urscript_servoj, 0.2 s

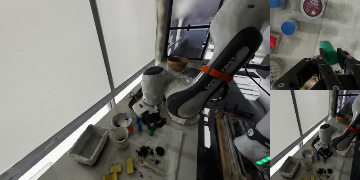R joints 4 12 15 -138 -9 148 -77, 464 159 108, -2 -3 -100, -98 -22 3, 29. Camera 362 467 579, 45 -70 -56, -86 -51 -6
servoj([0.0656, 0.2148, 0.2579, -2.4031, -0.1597, 2.5879, -1.3417])
rq_move(171)

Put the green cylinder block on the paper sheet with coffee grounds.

servoj([0.0559, 0.2216, 0.2559, -2.4721, -0.1563, 2.6962, -1.3510])
rq_move(255)
